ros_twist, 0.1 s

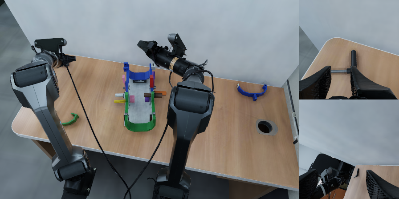R 454 20 214, 52 85 -12, 35 -33 -88, 70. L 454 417 73, 66 30 -69, 38 -93 -4, 29. Camera -178 -117 807, 56 11 -82, 20 -98 1

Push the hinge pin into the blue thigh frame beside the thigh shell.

right_twist: {linear: {x: 0.000, y: 0.000, z: 0.000}, angular: {x: 0.00, y: 0.00, z: 0.00}}
right_gripper: {position: 0.071}
left_twist: {linear: {x: 0.036, y: 0.005, z: -0.026}, angular: {x: -0.02, y: -0.02, z: 0.02}}
left_gripper: {position: 0.029}
